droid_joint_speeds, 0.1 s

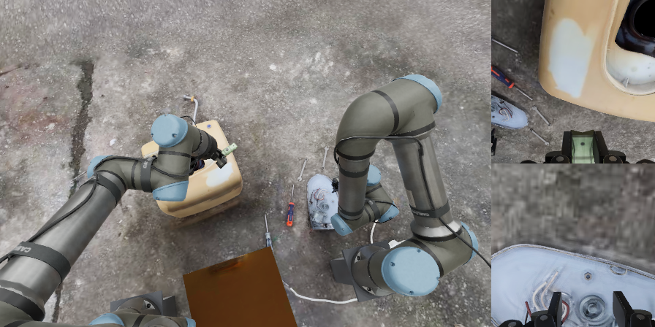R joints -76 -149 -150 30 91 92, 298 -440 84, 0 0 -100, -98 -22 0, 49. L joints -106 -98 -118 -40 74 -135, 453 38 440, 15 -30 -94, 89 45 -1, 21. Camera 99 25 1245, 35 -7 -93, -20 -98 0

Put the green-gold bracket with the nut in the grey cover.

[0.00, 0.00, 0.00, 0.00, 0.00, 0.00, 0.43, -0.32, -0.02, 0.36, -0.29, -0.01, -0.07, 1.00]
